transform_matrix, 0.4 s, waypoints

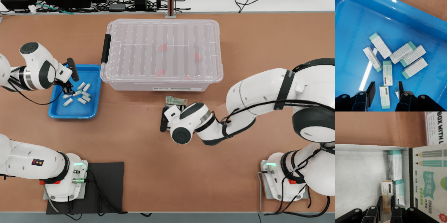R 273 -43 31, 54 -6 -84, 83 -13 54, 18. L 407 554 64, -1 -1 -100, -92 -39 1, 42. Camera -82 21 1040, 35 1 -94, 0 -100 -1
right matrix: 0.139 0.831 0.539 0.273 0.990 -0.129 -0.057 -0.043 0.022 0.541 -0.841 0.031; gripper: 0.018
left matrix: 0.390 -0.921 -0.010 0.407 -0.921 -0.390 -0.007 0.554 0.002 0.011 -1.000 0.064; gripper: 0.042

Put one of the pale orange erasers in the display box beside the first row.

right matrix: 0.138 0.839 0.526 0.271 0.990 -0.121 -0.067 -0.046 0.007 0.530 -0.848 0.031; gripper: 0.000
left matrix: 0.390 -0.921 -0.012 0.407 -0.921 -0.390 -0.006 0.554 0.001 0.013 -1.000 0.064
